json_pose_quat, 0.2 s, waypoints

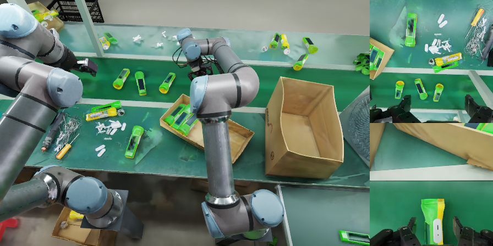R 707 -105 80, -16 -43 -89, -9 90 -42, 63. L 372 370 420, 46 1 -89, -3 100 0, 88. Camera -176 -35 936, 57 3 -82, 7 -100 1
{"right": {"position": [0.707, -0.105, 0.080], "rotation": [0.091, 0.029, -0.971, 0.218], "gripper": 0.063}, "left": {"position": [0.372, 0.370, 0.420], "rotation": [0.236, -0.014, 0.972, 0.003], "gripper": 0.088}}

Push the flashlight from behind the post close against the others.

{"right": {"position": [0.726, -0.107, 0.082], "rotation": [0.059, 0.037, -0.987, 0.147]}}
